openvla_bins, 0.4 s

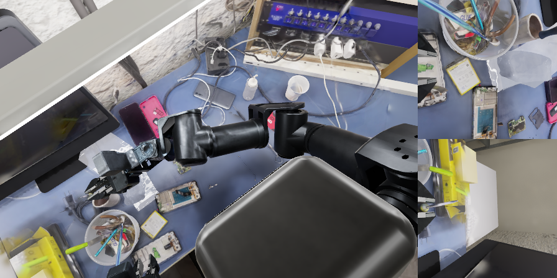R -301 142 622, -82 54 18, -50 -83 24, 11. L -172 342 648, -18 -24 95, 94 -33 9, 26. Camera 853, 0 -27 -96

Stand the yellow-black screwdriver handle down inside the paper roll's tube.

119 133 126 127 128 128 0 128 128 128 128 128 128 60
